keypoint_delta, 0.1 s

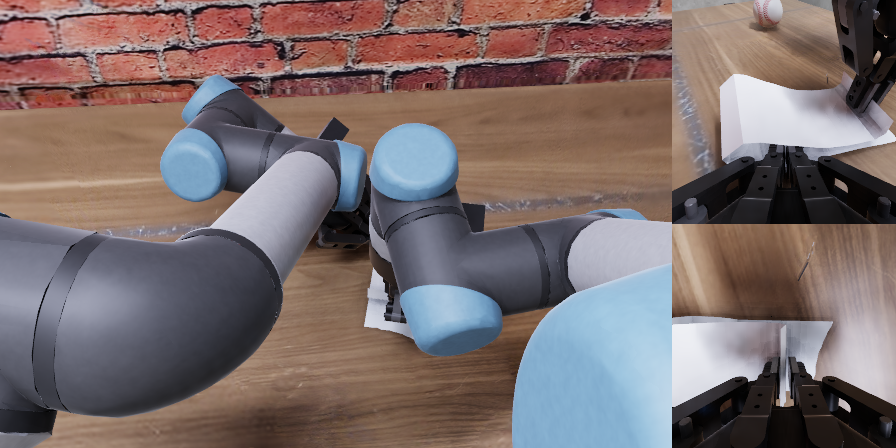R 76 757 516, 3 98 18, -16 18 -97, 8. L 63 778 614, 77 51 -37, -44 1 -90, 1. Camera 799, 0 77 64, 100 0 0

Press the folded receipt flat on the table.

R499506499499502492502499508 L499502500502500504498500496
